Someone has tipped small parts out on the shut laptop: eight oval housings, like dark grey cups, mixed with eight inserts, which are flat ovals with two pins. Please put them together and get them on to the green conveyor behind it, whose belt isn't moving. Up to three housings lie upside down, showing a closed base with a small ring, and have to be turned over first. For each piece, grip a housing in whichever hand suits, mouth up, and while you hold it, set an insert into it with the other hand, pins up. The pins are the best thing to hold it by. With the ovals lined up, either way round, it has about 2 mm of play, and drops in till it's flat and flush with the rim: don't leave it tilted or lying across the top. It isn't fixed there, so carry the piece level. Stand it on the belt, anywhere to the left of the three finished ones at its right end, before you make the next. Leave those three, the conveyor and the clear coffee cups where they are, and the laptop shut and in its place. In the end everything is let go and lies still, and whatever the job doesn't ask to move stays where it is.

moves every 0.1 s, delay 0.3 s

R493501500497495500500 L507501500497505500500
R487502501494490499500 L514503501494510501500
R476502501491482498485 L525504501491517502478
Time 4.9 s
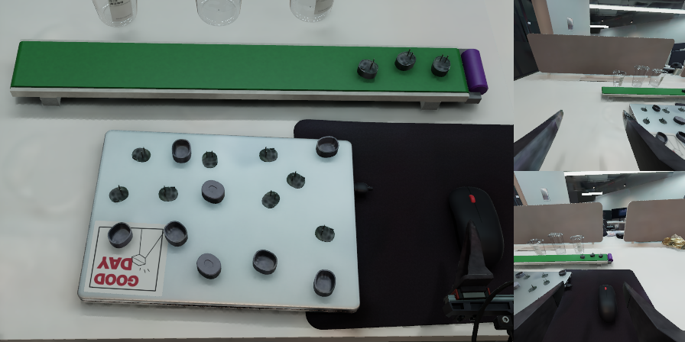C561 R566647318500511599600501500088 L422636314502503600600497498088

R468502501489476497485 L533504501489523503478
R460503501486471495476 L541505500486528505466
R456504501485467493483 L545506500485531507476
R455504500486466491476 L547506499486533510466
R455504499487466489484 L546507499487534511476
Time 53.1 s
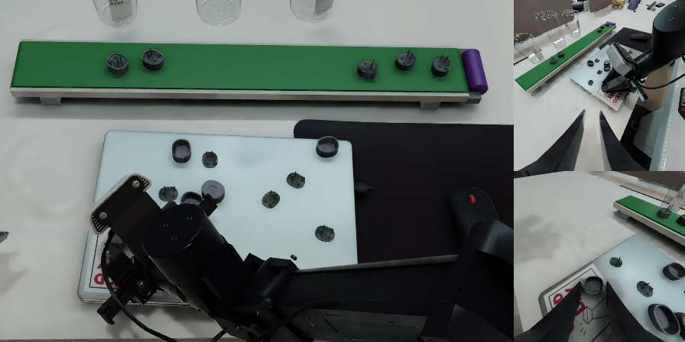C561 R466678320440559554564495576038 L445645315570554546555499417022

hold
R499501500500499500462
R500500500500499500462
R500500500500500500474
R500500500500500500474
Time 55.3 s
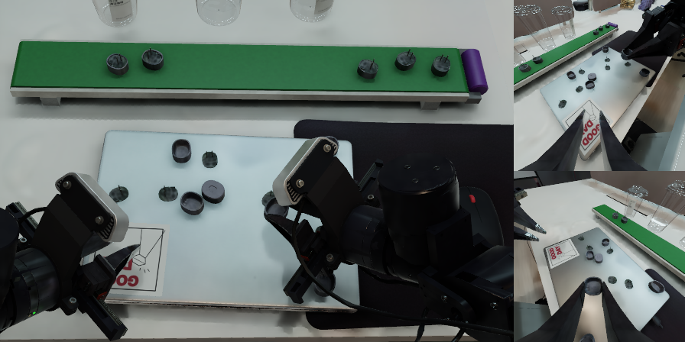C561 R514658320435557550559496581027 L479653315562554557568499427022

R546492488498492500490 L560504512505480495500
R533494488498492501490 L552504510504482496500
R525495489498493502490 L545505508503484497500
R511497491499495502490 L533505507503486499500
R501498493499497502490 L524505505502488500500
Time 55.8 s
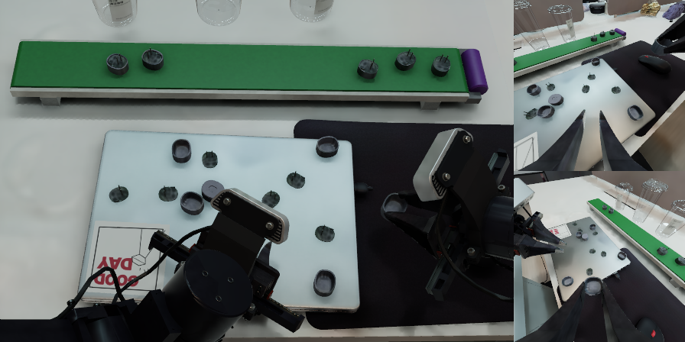C561 R543653318434559545554496584027 L513659319547550573584499446022

R497499495499498502490 L510502504502491500500
R497499496499499503490 L500500503502494500500
R497499496499499503490 L495498504502496501500
R497498497499499503490 L496497503502497501500
R498500497 L495497503502497501500
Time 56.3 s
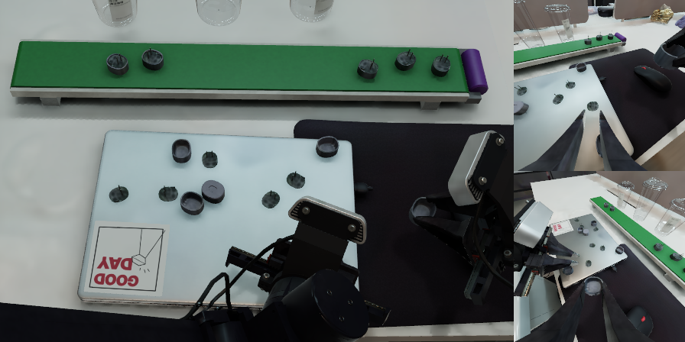C561 R549652317432560543550496586027 L528662321538548579591497458022

R498500498 L495498503502497501500
R499501499 L496498502
L498499501
hold
hold
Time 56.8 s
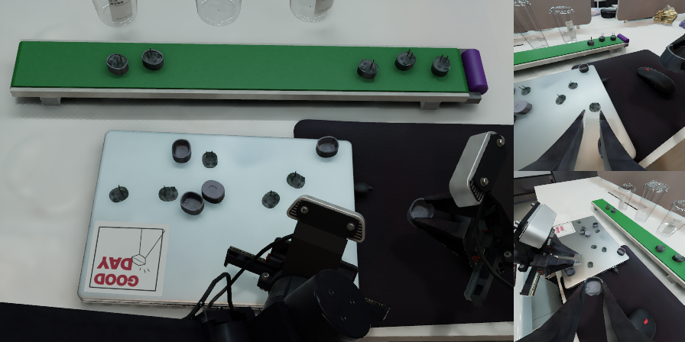C561 R548652316430558542550497587027 L527661322536547580592498460022

hold
hold
L502505504
L503509508
L505514513
L507516516
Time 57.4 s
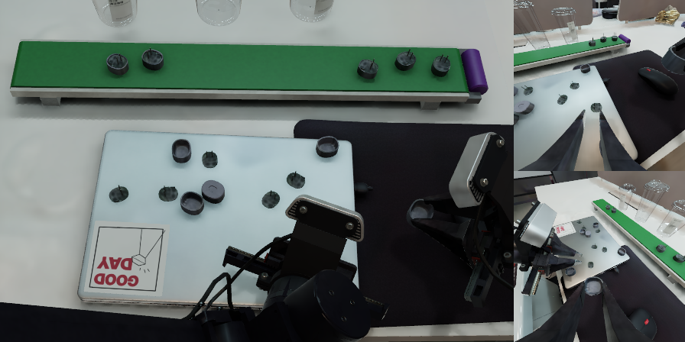C561 R548652316430558542550497587027 L527662322535547581592499461022

L508512512
L506508508
L506503504
L504502503
L503501502
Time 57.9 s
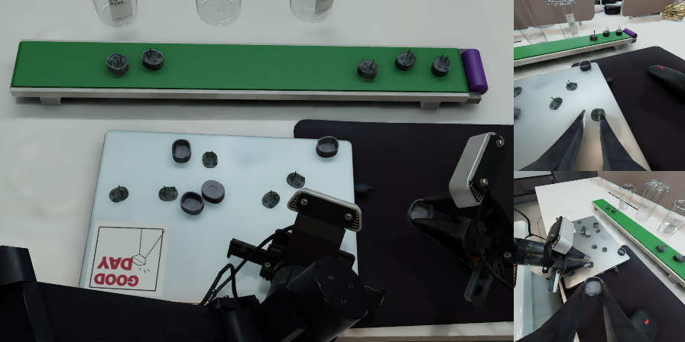C561 R548652316430558542550497587027 L528668327534548581593499462022

L503501501
L502501501
L502501501
hold
hold
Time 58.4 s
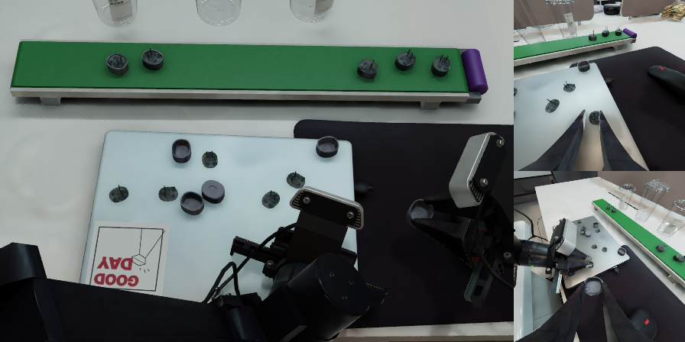C561 R548652316430558542550497587027 L529669328534547581592499462022

L501500500500500500478
L501500500500500500478
L500501500500500500489
hold
hold
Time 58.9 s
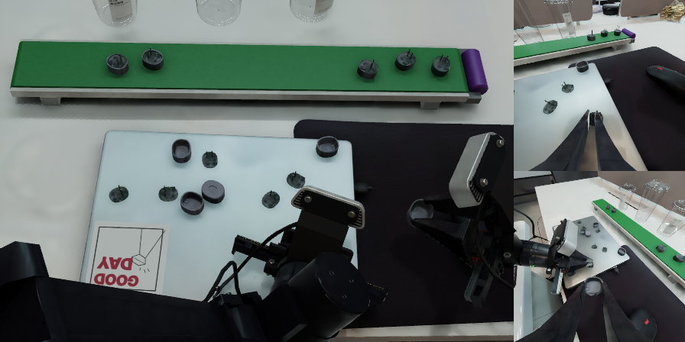C561 R548652316430558542550497587027 L529669328535547581592498461006

hold
L500494499
L499487500
L491476500500506500500
L485467501500512500500
L473470502501521500500
L465476502501528501500
R492500501500498500490 L458477501501536501500
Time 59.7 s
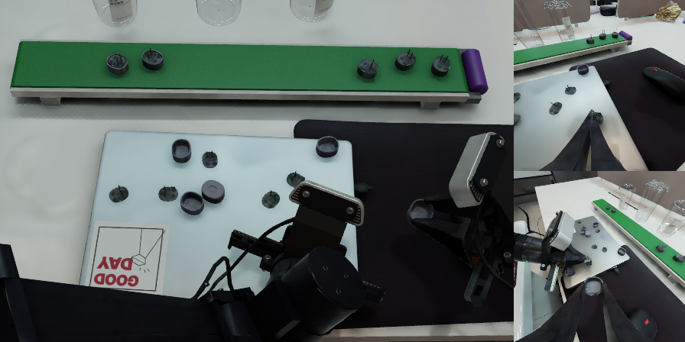C561 R548652316430558542550497587027 L528664328539548579590498457001

R484501502500496500490 L455474500502541500500
R467503505500491499490 L453474497502544500500
R455506507501488498490 L452478493501545501500
R443507511501486498490 L457483490500543502500
R436506515502485499490 L463484489501540501500
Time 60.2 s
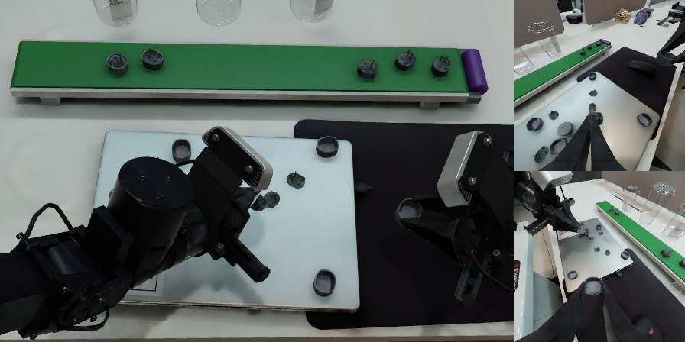C561 R543652316427558538545498589027 L506651330571547553561499420001

R431505516503484499490 L476491488500533500500
R430505515503484499490 L487498488499527500500
R438504514503485499490 L500502489499516499500
R446504513503487499490 L507503491499508498500
R463503510503492499490 L507500494499504498500
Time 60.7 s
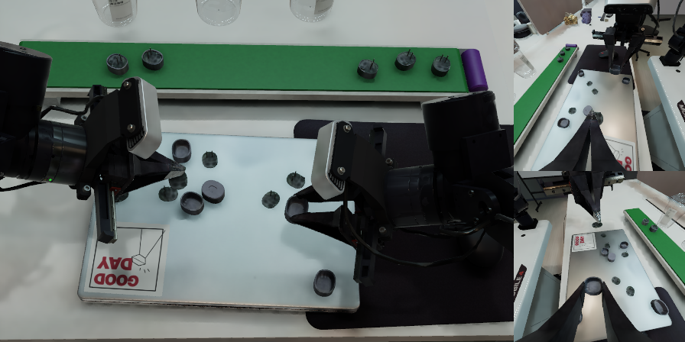C561 R514656318420558515517499598027 L488643330587549508509501400001

R475502506503495499490 L504499496499502498500
R489501505503498499490 L502498496
R497500504 L502497496
R500499504 L502497496
R500499504 L502497496
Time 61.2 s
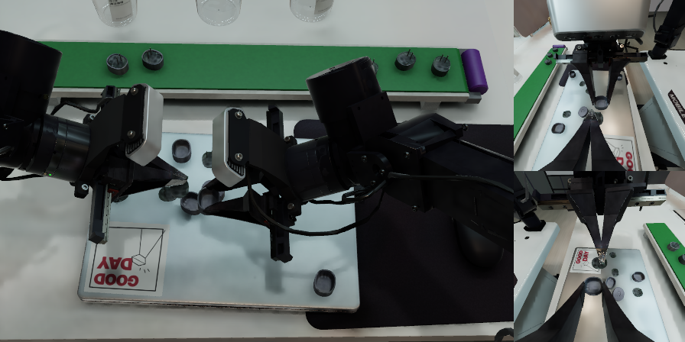C561 R495658321418557501500498600027 L489645329587549500499501400001

R500499504 L501498497
R501499504 L501499497
R500500503 L500499498
hold
hold
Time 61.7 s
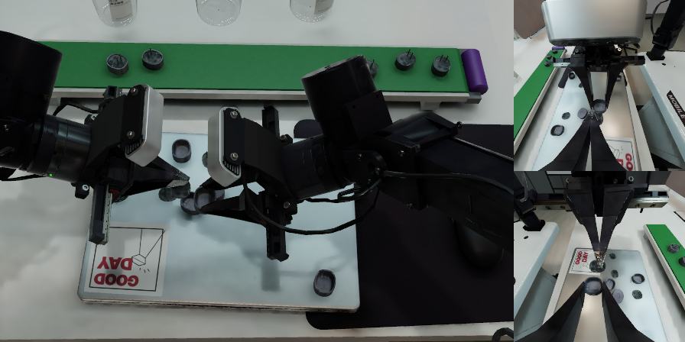C561 R494658321418557501499497600027 L490645328588548499498501400001

hold
hold
L505500500500500496500
L510501499499500492500
L514500500500500490500
L516500502501500489500
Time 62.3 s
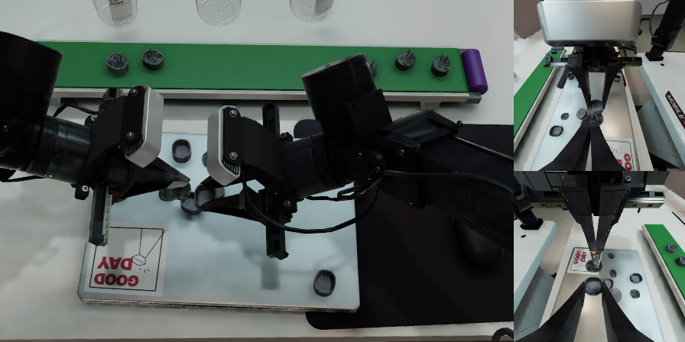C561 R494658322419558502500496600027 L490644327588547499498500400001

L514502503501500491500
L512503503501500493500
L507504502501500496500
L504506501
L501505501
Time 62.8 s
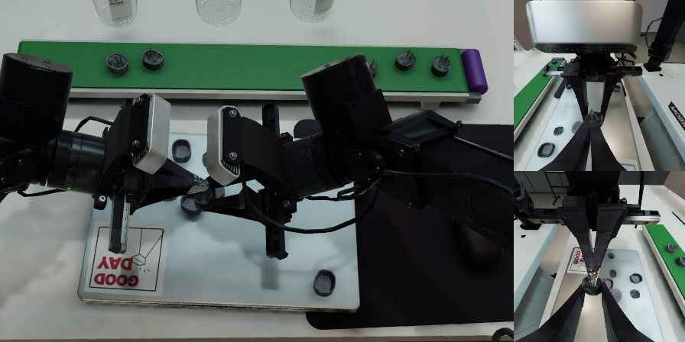C561 R494658322419558502500496600027 L495645327594534498498500400001

L500504501
L497503501
L495503501
L495503501500500503500
L495502501500500506500
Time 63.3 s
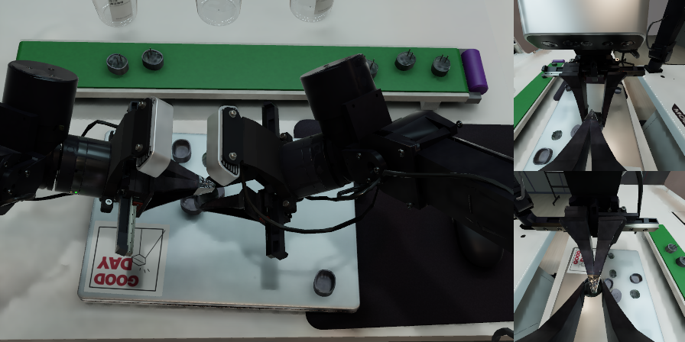C561 R494658322419558502500496600027 L496646327595532498498501400001

L497503501500500510500
L499504501501499513500
L501505502501499512500
L503505502501499510500
L502505501501499506500
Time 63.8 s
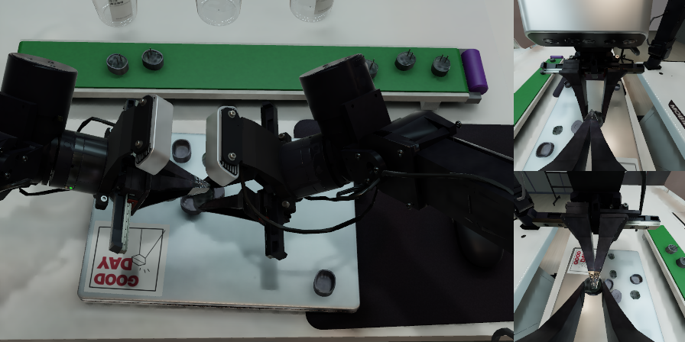C561 R494658322418558502500495600027 L495646327592538497497499400001

L501504501500499503500
L500504502
L500504502
L500504501
L500504502
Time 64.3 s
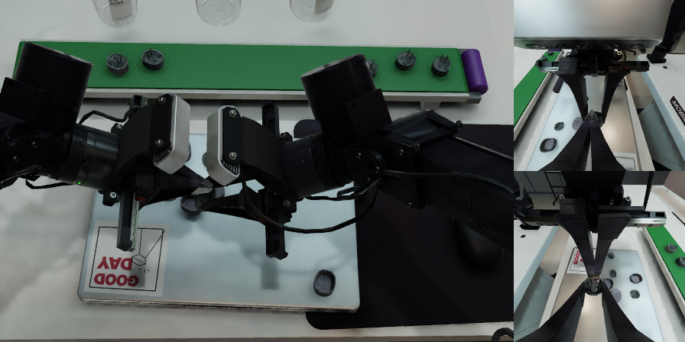C561 R494658322419558502500496600027 L496647327589546498498500400001

L499503502
L499503501
L499502501
L499502501
L499502501
L499502501
L499502501
hold
L500500504
L500499507
R499498499 L501499508
R499498498 L501498508
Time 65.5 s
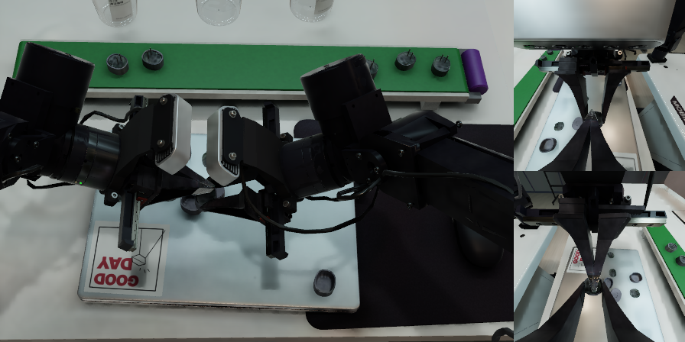C561 R494659322419558503500496600027 L496647327588547498498499400001

R499498498 L500498507
R498498497 L500498506
R498498497 L499498501503500500500
R498498497 L499499496503500500500
R498498497 L499499497503500500500
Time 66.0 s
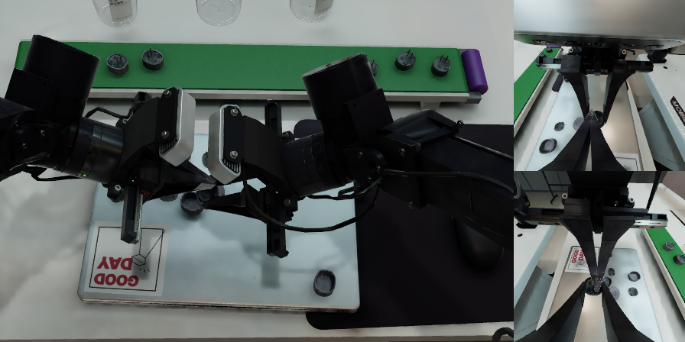C561 R495659323419559504501495600027 L497648329588548496498497400001

hold
L500499502
hold
L500499502
hold
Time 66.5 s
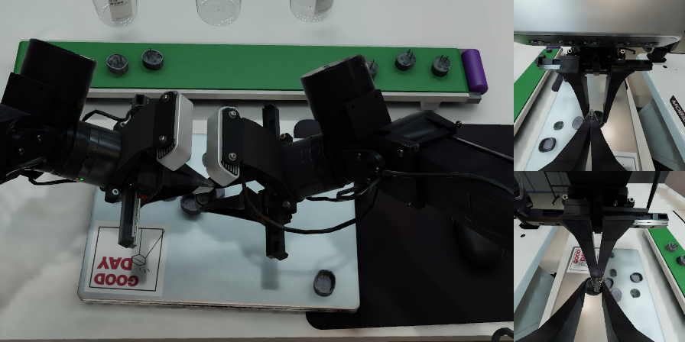C561 R494659322419559502500496600027 L496648328588548497498498400001

hold
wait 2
L500499500501500500514
L500499500500500500510
L498497500500500499506
L496495500
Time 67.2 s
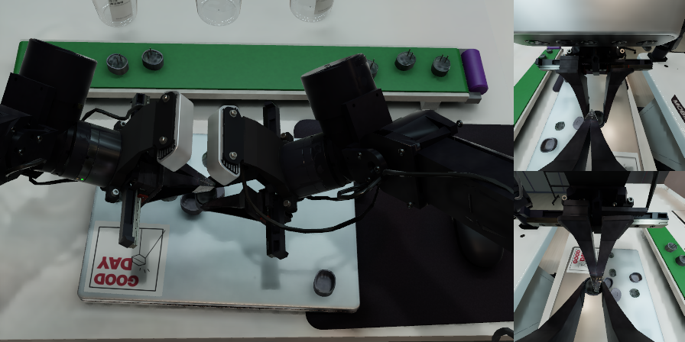C561 R494658322419558502500496600027 L496648328588548498498499400002

R501502499 L489489500
R502503499 L482484500
R501505512499504498490 L487487502500493499500
R500508526500507497490 L497492500499487497500
R498510548500512497490 L517506500498477496510
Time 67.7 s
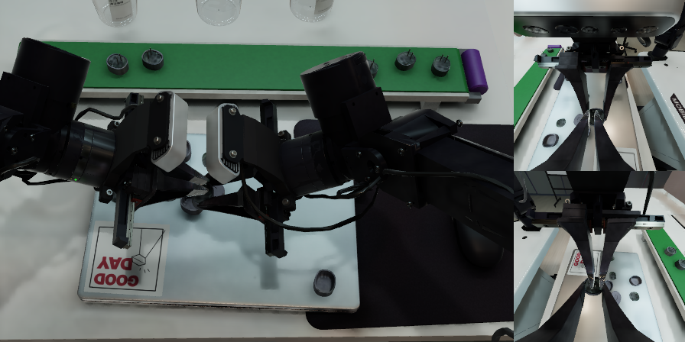C561 R493657322417556501499495600027 L494647328587549499499500400010

R497512563501516497490 L530517503498468496510
R495511575501519498490 L540523506499462495509
R493506586504520498490 L545525499496463492500
R492500596508522499490 L552525482493476489500
R491493603513524500490 L561528465490490488500
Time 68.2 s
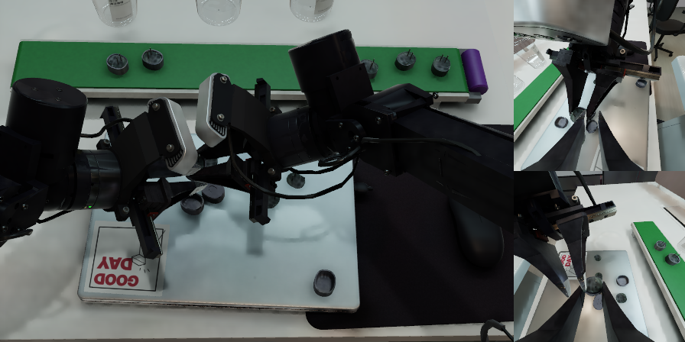C561 R490661334419558505507502600027 L494651335578551538540507408021

R492486601516524501490 L563527452487509489500
R493492572508517501490 L526513481493501495500
R501518545499514497490 L504495505500496496500
R506523531498511496490 L505496501500500497500
R507519519500508497490 L505498498499502498500
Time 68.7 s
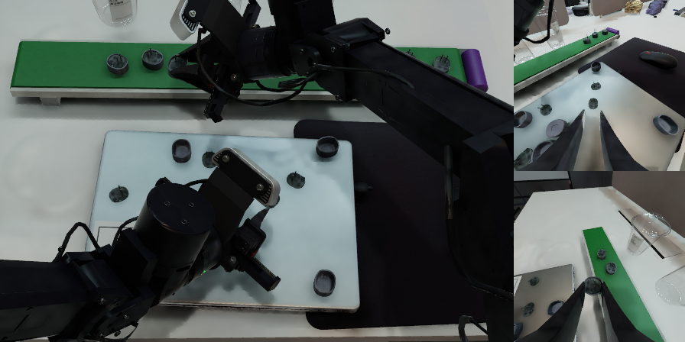C561 R482661371421555529531495595027 L510663333560549564572501431024

R508517513501507497490 L505499497499502498500
R507517510501506498490 L505499497499502498500
R507519509501506498490 L505498497499502498500
R507516509501505497490 L505499498
R507511509502505497490 L503499498
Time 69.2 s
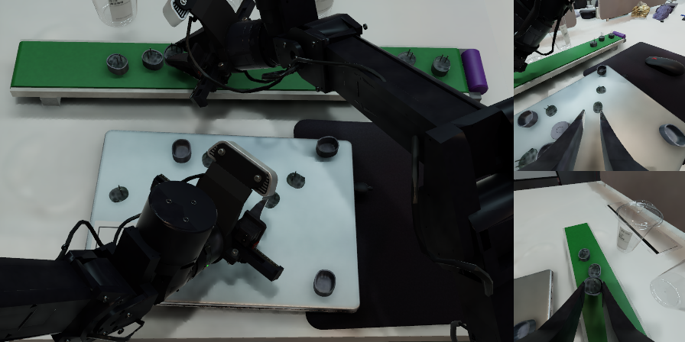C561 R480668379424556533538498593027 L509662334558547566575501434024

R507507509502505497517 L502500499
R507505509502505497517
R507505509502505497514
R507505509502505497500
R507505509502505498500
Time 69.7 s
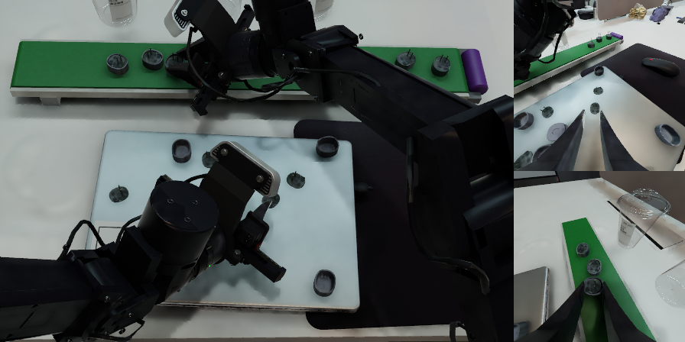C561 R480672378424557533538498592035 L510662334560547565574499433024

R506504507501504498500
R504502505
R503502503
R501501501
hold
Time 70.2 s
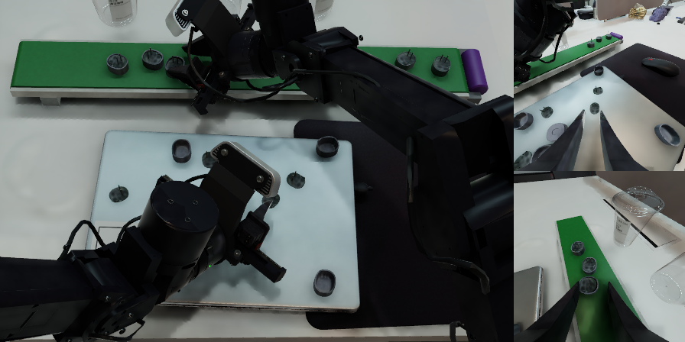C561 R481673380427557536541496591043 L511662334560547565574499433024

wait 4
R502494499
R504488498
R511480495500499500500
R516472492501497501500
R527477483501492501500
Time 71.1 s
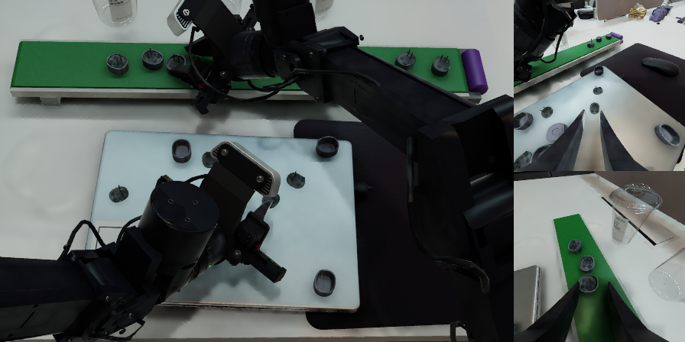C561 R482673380428559536542496590043 L511662334560547565574499433024

R537487474501488500500
R549498466500484499500
R554502462501482500500
R558504458501479500496
R560504456501478500500
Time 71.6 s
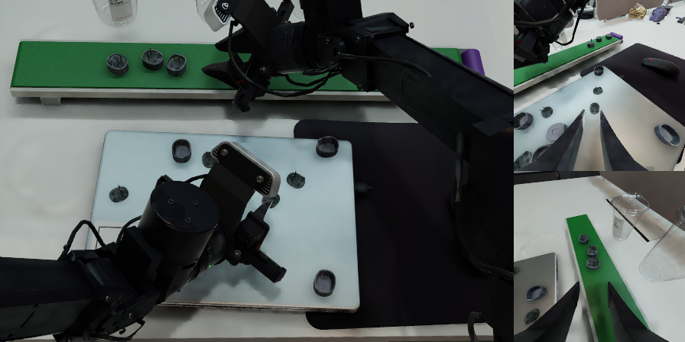C561 R495666374425559530535497593043 L511662334560547565574499433024

R556504455501479500500
R551504456500480501500
R539502463500483502500
R530500471501485503500
R513499481500491503500
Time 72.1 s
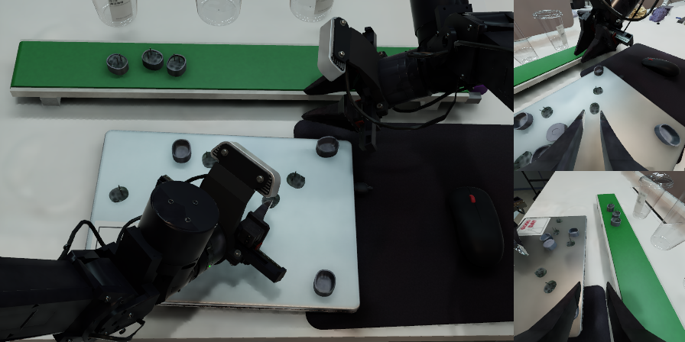C561 R527669359422561509509497599040 L511662334560547565574499433024

R502497489500495503500
R496496495500498503500
R496496496499499503500
R496497497499499503500
R496497497499499503500
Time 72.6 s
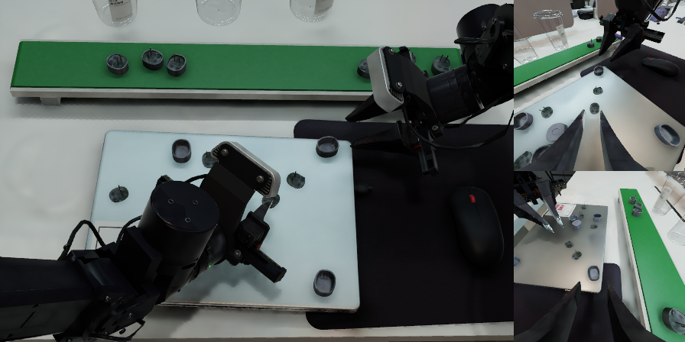C561 R539670351421561499495495600040 L511662334560547565574499433024

R496497498
R498499498
hold
hold
hold
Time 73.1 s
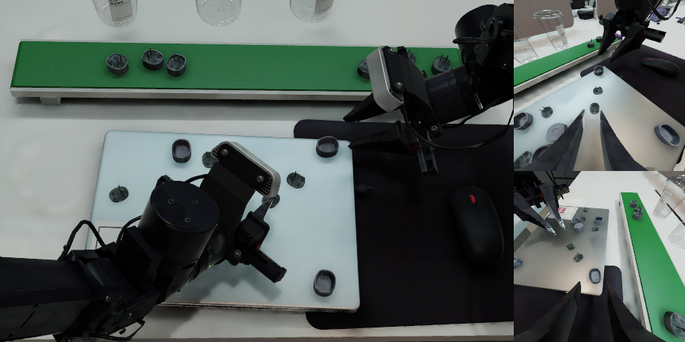C561 R538669351420560498494496600040 L511662334560547565574499433024

R496505500 L503504503
R493510500 L506509507
R488515500 L508514510
R486518501 L509516512500499499500
R489514502 L507512509
R493510502 L505507507
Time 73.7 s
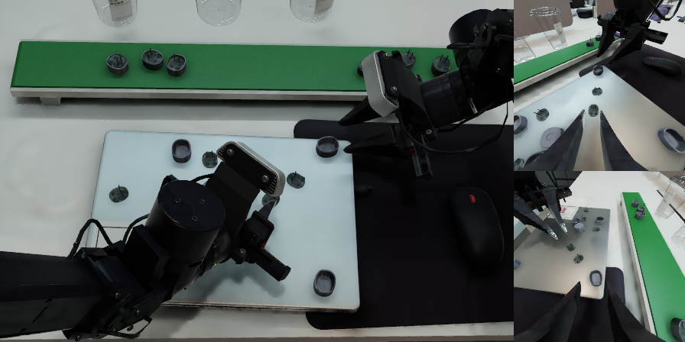C561 R536671350420559497493496600040 L512665335560547565574499432024

R497505502 L503502505
R498503502 L501501504
R498502501 L499501502
hold
hold
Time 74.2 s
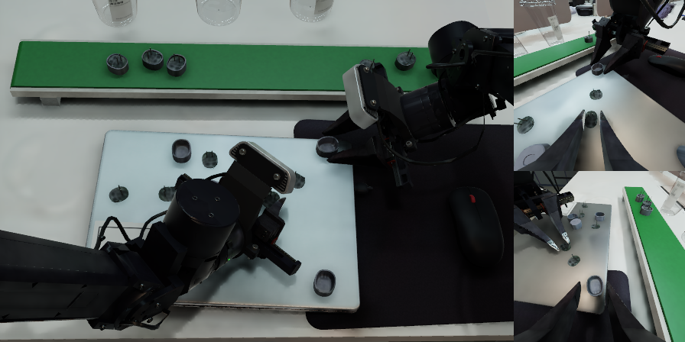C561 R533676350420559497493496600040 L515669338560547565574498433024

hold
hold
hold
R500501500500500500461 L499501500500500501477
R500501500500500500461 L499501500500500501476
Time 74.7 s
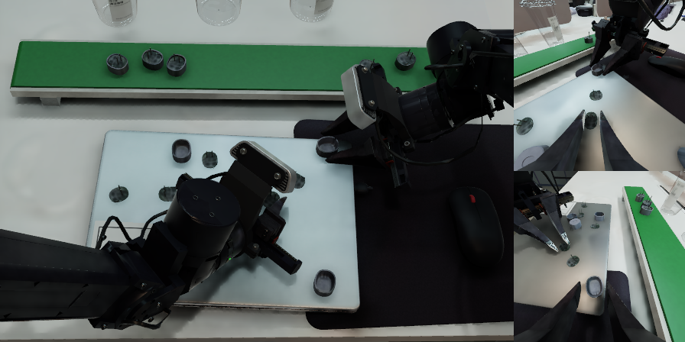C561 R532677350420559497494496600040 L516669339560546565574498433024

R500501500500500500476 L499501500500500500489
R500500500500500500477 L500501500500500500494
R500500500500500500477 L500501500500500500494
R500500500500500500477 L500501500500500501494
R500493500 L500494500
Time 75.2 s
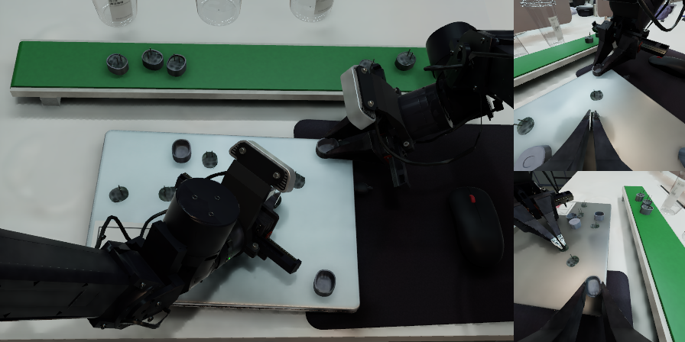C561 R532677350420559497494496600024 L515669339560546565574498433007

R500487500 L500488500
R490476493500501500490 L488474496500507500494
R479468486501502500490 L478462494501515500494
R461470475501504501490 L463459488501527500494
R452477469501506501490 L454464481500536502494
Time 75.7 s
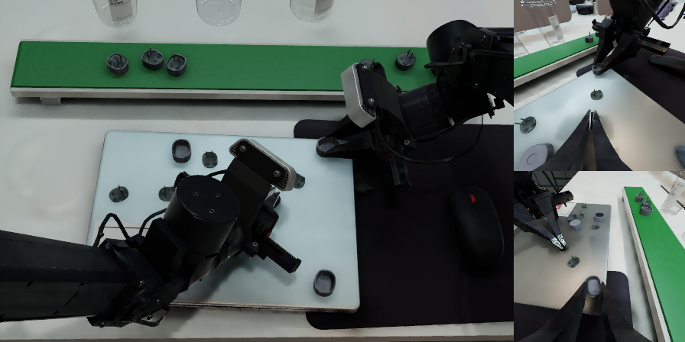C561 R532675349420559497494497600024 L515667338560547564573498432007

R445480467501507501490 L452470476500541503494
R444480468502508500490 L454472473501543502494
R448482472502509500490 L469479475501537501494
R454484477502509500490 L482486477500530500494
R470488489502508500490 L498497483500518500494
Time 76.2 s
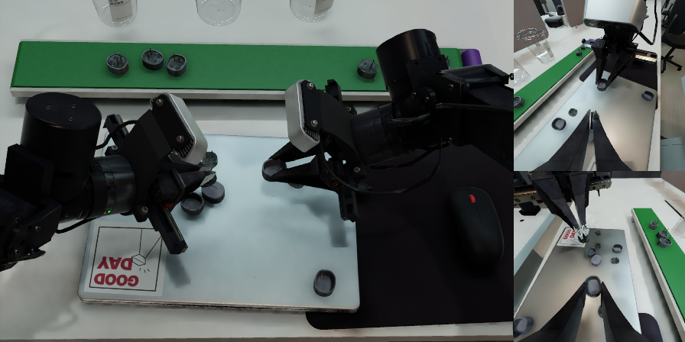C561 R511664332419558500498498600024 L494649334582547533538499407007

R482491496502506500490 L506503489499509500494
R494495503502505500490 L507501495500504499494
R499497505502503499490 L504498497
R501497506503503499490 L502496498
R501497506503502499490 L502497498
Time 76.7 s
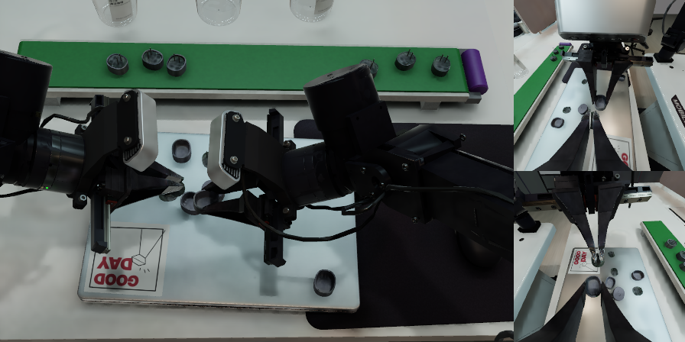C561 R494659321419558505505498600024 L488646328587549507508500400007

R501497506503502500490 L502497498
R501497506503502500490 L502497499
R500497505503501500490 L502498499
R501498503
R501499502
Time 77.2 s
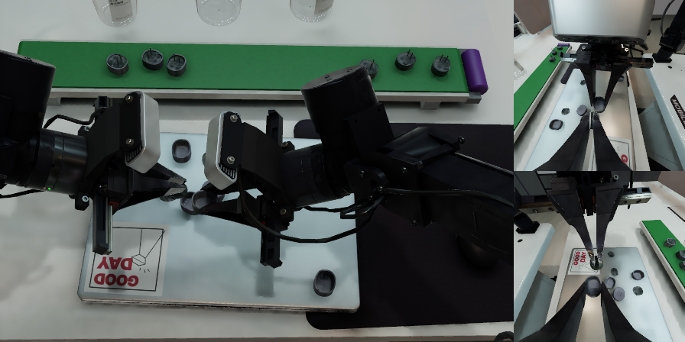C561 R494659321419558507507498600024 L489645327588548506507500400007

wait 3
L506500499500500496494
L511500499500500492494
L516500499499500490494
L517500500499499490494
L514501500500499491494
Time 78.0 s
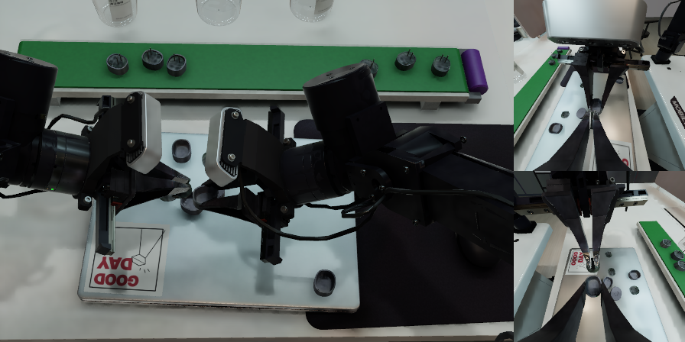C561 R494658322419558508508496600024 L491645327589545505505501400007

L511503501500499493494
L506504501500500496494
L503505501
L500504501
L498504501
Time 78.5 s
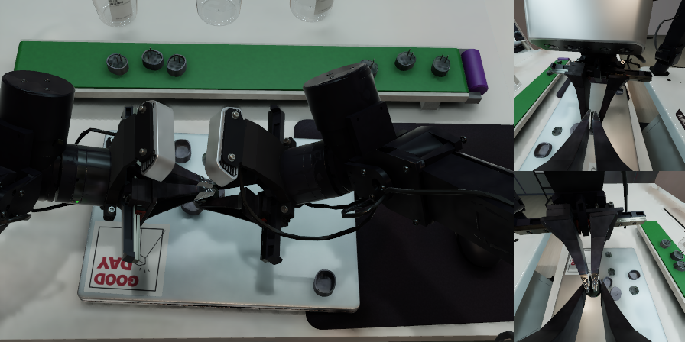C561 R494658322419558508507496600024 L497646327594533505505500400007

L496503500
L494503500
L493503500499499504494
L493503500499499507494
L495504500499498511494
